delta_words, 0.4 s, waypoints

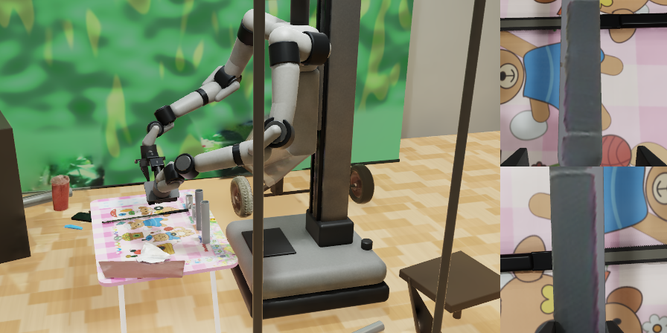R -340 741 1857, 11 94 -32, -96 1 -29, 18. L -293 742 1714, -21 71 68, 95 -3 32, 45. Base. Camera 857, 0 34 94, 100 0 0

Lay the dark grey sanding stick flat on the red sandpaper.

R left 1 down 1 away 1 cw 1 close 18 L left 1 down 10 away 8 tipaway 0 close 1 B501500500
